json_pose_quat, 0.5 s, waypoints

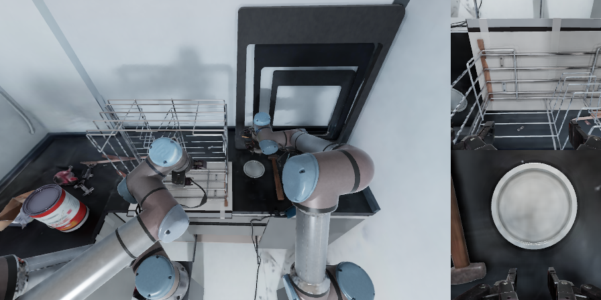R 655 -77 62, 15 -3 -99, 14 99 -1, 40. L 374 245 302, 47 0 -88, 0 100 0, 88. Camera -78 72 945, 65 3 -76, 3 -100 -2
{"right": {"position": [0.655, -0.077, 0.062], "rotation": [0.078, 0.069, 0.995, -0.009], "gripper": 0.040}, "left": {"position": [0.374, 0.245, 0.302], "rotation": [0.242, 0.002, 0.970, -0.002], "gripper": 0.088}}

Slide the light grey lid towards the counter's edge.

{"right": {"position": [0.656, -0.074, 0.058], "rotation": [0.079, 0.070, 0.994, -0.009]}, "left": {"position": [0.364, 0.241, 0.299], "rotation": [0.241, 0.004, 0.970, 0.006]}}
